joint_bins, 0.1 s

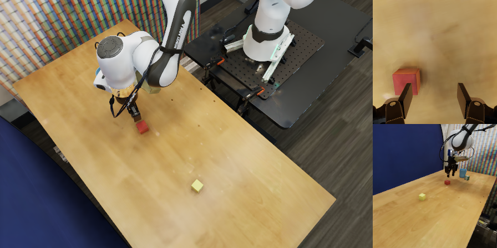R joints -20 32 10 -115 -9 147 10, 596 -106 66, 1 -1 -100, -24 -97 1, 60. Camera 763 373 892, -30 -34 -89, -74 67 0

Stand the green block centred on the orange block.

118 127 127 125 129 129 117 175
